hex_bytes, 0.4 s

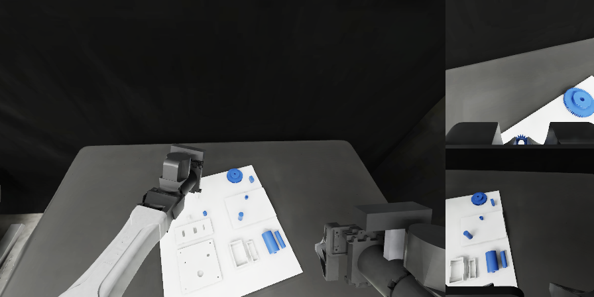R 238 428 83, -5 68 73, 100 -1 7, 73. L -87 568 328, 20 57 80, 97 0 -24, 13. Camera 642, 1 77 63, 100 -1 0

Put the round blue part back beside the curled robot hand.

80080080080080080005A8018008008007F77FFFFF
